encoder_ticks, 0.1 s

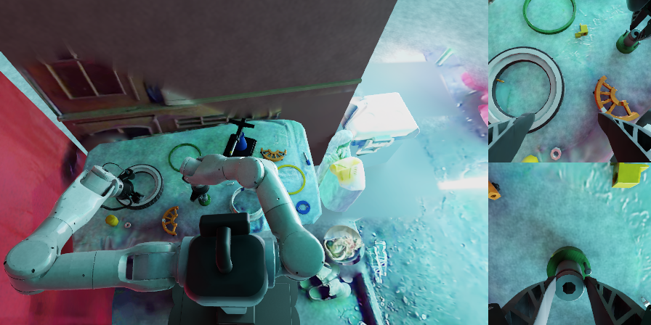R joints 4 -107 -45 -59 125 53 -4, 391 121 62, 0 1 -100, 88 -48 0, 32. L joints 77 19 -59 -112 -67 39 -33, 350 379 213, 26 -22 -94, -64 -77 0, 68. Camera -169 -33 1320, 50 -3 -86, -5 -100 0
2090,832,1534,1379,3470,2652,2000,32,2928,2265,1373,779,1286,2489,1676,68

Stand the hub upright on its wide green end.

2085,825,1529,1384,3474,2654,1992,47,2928,2265,1373,779,1286,2489,1676,69
